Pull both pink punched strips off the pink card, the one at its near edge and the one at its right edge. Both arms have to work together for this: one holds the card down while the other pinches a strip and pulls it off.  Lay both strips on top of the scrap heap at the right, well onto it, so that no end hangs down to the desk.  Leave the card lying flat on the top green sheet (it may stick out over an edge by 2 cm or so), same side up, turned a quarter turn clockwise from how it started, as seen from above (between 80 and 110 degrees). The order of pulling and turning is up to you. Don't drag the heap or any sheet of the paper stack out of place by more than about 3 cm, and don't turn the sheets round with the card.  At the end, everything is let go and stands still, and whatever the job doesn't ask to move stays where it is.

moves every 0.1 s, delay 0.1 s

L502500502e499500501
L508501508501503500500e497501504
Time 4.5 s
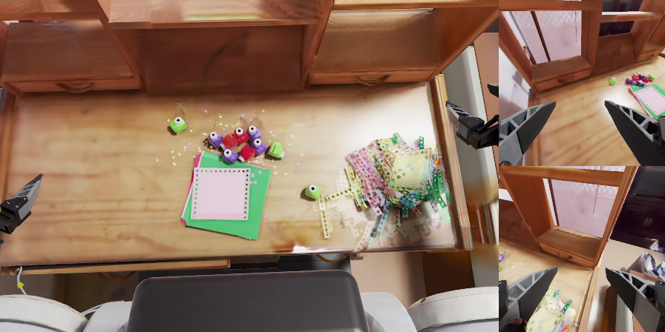C577 R597665320468557576591497541080e578653209 L401665288532558575592499461080e434649187

L518501515502508499500e494503508
L527501522503511498500e490504513
L536502527504514498500e488505516
L543502530505517499500e486505519
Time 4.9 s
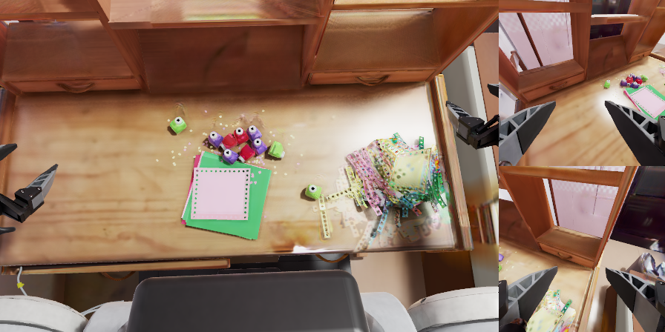C577 R597665320468557576591497541080e578653209 L411666296544554572585500448080e430650191

L550502531505519499500e484505522
L557502529505521499500e483504525
L562503525504523499500e482503527
L564505520504524500500e481502529
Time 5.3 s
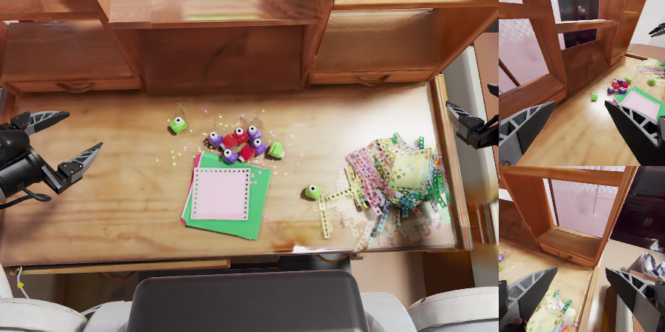C577 R597665320468557576591497541080e578653209 L432667308564549559566503425080e423651200

L564507513504524501500e481500529
L563510506502524502500e480497529
L560514499501525503500e480495530
L554518492501524504500e481494529
